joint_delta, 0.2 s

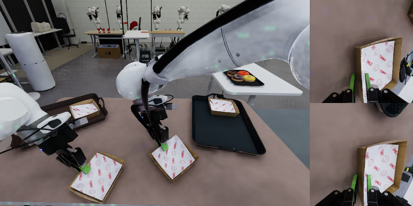R joints 23 32 24 -94 -9 89 103, 376 -62 28, -45 -35 -82, -65 -50 57, 22. L joints -44 -23 29 -167 -36 139 34, 279 217 27, -19 -54 -82, -26 -78 57, 22. Camera 12 -30 493, 82 0 -57, 0 -100 0

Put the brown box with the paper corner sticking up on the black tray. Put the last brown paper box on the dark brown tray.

R499492499482501514504485 L487508502497482515506485
